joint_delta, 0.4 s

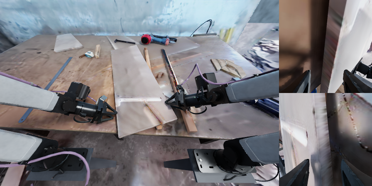R joints 7 88 24 1 -45 21, 244 -157 46, 23 74 -63, 7 -66 -75, 40. L joints -12 88 17 1 51 -38, 181 140 33, 6 -80 -59, 26 -56 79, 40. Camera -14 0 464, 62 1 -78, 1 -100 0

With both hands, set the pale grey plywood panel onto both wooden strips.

R518532449705490575499 L466552479681487454499
